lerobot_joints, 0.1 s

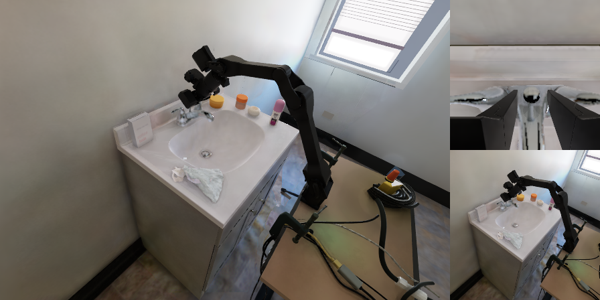R joints 0 126 114 -41 0 0, 570 -4 81, 59 0 -81, 0 -100 0, 29. Camera 70 576 519, 35 -66 -66, -80 -57 15
{"j1.pos": -0.4, "j2.pos": 126.4, "j3.pos": 113.6, "j4.pos": -41.1, "j5.pos": -0.2, "j6.pos": -0.3, "grip.pos": 34}

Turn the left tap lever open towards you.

{"j1.pos": -0.4, "j2.pos": 124.4, "j3.pos": 113.4, "j4.pos": -42.7, "j5.pos": -0.3, "j6.pos": -0.3, "grip.pos": 35}
